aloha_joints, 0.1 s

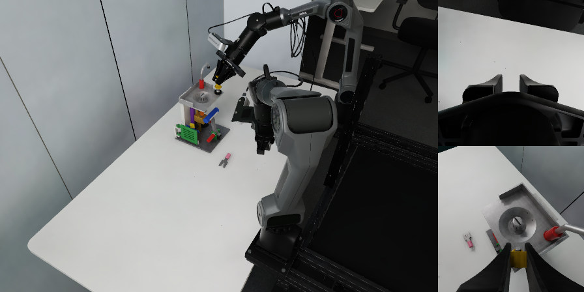R joints 16 101 -73 43 42 -72, 405 -97 231, 35 57 -74, 86 -51 2, 15. L joints -49 80 -48 -14 52 -57, 135 71 190, -3 -26 -97, -23 94 -24, 23. Camera -106 758 851, 37 -63 -69, -86 -51 0
[-0.858, 1.404, -0.831, -0.241, 0.907, -0.991, 0.23, 0.274, 1.768, -1.283, 0.746, 0.730, -1.255, 0.15]

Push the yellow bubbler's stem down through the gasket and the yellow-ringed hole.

[-0.858, 1.404, -0.831, -0.241, 0.907, -0.991, 0.22, 0.273, 1.775, -1.263, 0.768, 0.711, -1.280, 0.00]
